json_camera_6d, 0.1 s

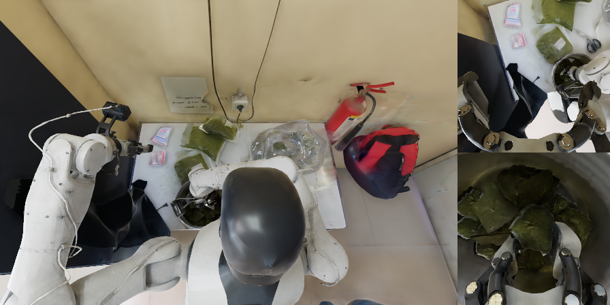R -160 236 1095, -23 51 83, -52 -78 34, 40. L -312 -29 748, 11 -14 98, 97 21 -7, 120. Camera 1183, 2 -41 -91
{"right": {"position": [-0.160, 0.236, 1.095], "rotation": [-0.825, 0.349, -0.445, -0.517, -0.784, 0.344], "gripper": 0.040}, "left": {"position": [-0.312, -0.029, 0.748], "rotation": [0.201, -0.967, -0.156, 0.974, 0.214, -0.075], "gripper": 0.120}}

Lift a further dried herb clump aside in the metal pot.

{"right": {"position": [-0.167, 0.237, 1.095], "rotation": [-0.830, 0.349, -0.436, -0.513, -0.784, 0.349], "gripper": 0.036}, "left": {"position": [-0.312, -0.029, 0.748], "rotation": [0.201, -0.967, -0.156, 0.974, 0.214, -0.075], "gripper": 0.120}}
